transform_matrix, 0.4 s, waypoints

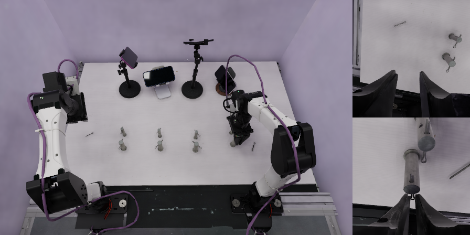R 242 -251 70, -1 0 -100, 17 -99 0, 6. L 266 371 222, 49 10 -87, 21 -98 0, 30. Camera -183 13 960, 52 0 -85, 0 -100 0
right matrix: 0.986 0.167 -0.006 0.242 0.167 -0.986 -0.001 -0.251 -0.006 0.000 -1.000 0.070; gripper: 0.006
left matrix: 0.849 0.207 0.486 0.266 0.178 -0.978 0.104 0.371 0.497 -0.002 -0.868 0.222; gripper: 0.030

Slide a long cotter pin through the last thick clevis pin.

right matrix: 0.986 0.167 -0.010 0.242 0.167 -0.986 -0.010 -0.251 -0.011 0.008 -1.000 0.070; gripper: 0.030
left matrix: 0.848 0.206 0.487 0.266 0.178 -0.978 0.104 0.372 0.498 -0.001 -0.867 0.222
